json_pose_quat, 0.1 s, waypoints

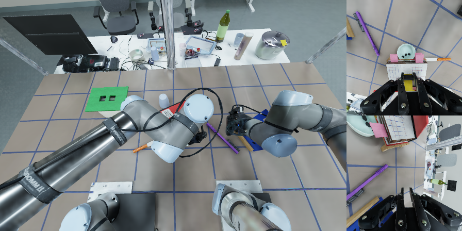R 449 -326 210, 67 3 -74, 74 3 67, 21. L 392 -58 238, 22 10 -97, -41 91 0, 31. Camera 181 -34 810, 42 3 -91, -2 -100 -5
{"right": {"position": [0.449, -0.326, 0.210], "rotation": [0.247, 0.646, 0.674, 0.260], "gripper": 0.021}, "left": {"position": [0.392, -0.058, 0.238], "rotation": [0.118, -0.210, 0.970, 0.025], "gripper": 0.031}}

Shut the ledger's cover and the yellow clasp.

{"right": {"rotation": [0.249, 0.646, 0.673, 0.261]}, "left": {"position": [0.375, -0.065, 0.204], "rotation": [0.122, -0.210, 0.970, 0.025], "gripper": 0.000}}
